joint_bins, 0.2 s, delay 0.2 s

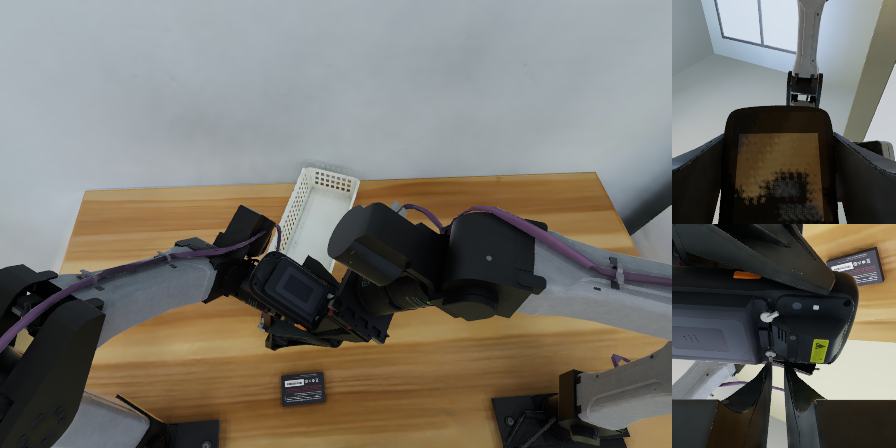R joints 69 90 85 -53 1 98, 117 57 226, 21 48 -85, -44 -73 -52, 8. L joints -32 91 43 -21 82 -112, 136 41 195, -49 -87 -12, 87 -49 -1, 75. Camera -47 72 742, 52 -7 -85, -8 -100 4

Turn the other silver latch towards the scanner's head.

128 128 128 128 128 128 24 128 128 128 126 128 130 99
